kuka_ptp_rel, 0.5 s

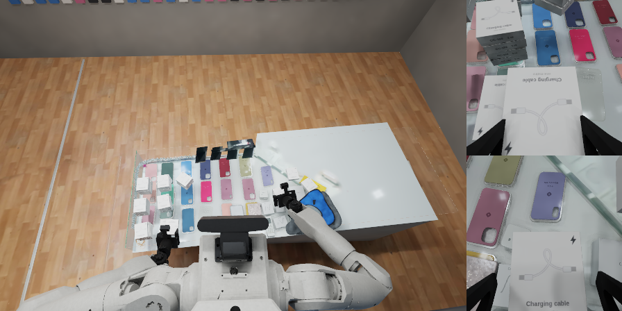R joints 6 -56 32 106 -59 -26 -20, 484 -303 32, 64 16 -75, 24 -97 0, 89. L joints -50 77 -18 -131 60 -12 -45, 277 319 107, 78 -2 -63, -2 -100 1, 62. Camera 8 3 1411, 48 -2 -88, -3 -100 0

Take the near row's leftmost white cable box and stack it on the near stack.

R: PTP_REL {A1 -0.73, A2 0.95, A3 0.74, A4 -1.58, A5 0.91, A6 0.36, A7 0.67}
R: GRIP(90.0)
L: PTP_REL {A1 2.06, A2 6.21, A3 -2.99, A4 2.63, A5 4.45, A6 -6.32, A7 1.67}
L: GRIP(57.6)
